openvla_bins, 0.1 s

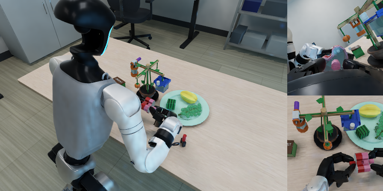R 42 57 792, -71 -61 35, 49 -8 87, 30, tips -34 65 133, -35 102 126, -59 42 53. L -5 36 817, 88 13 -46, 47 -5 88, 13, tips 23 74 117, 24 96 119, 54 44 49. Camera 694, 0 -73 -68

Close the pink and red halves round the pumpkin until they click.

128 128 128 128 128 128 0 128 131 127 129 126 128 128 128 128 128 128 128 128 128 128 0 128 128 128 128 128 128 128 128 128
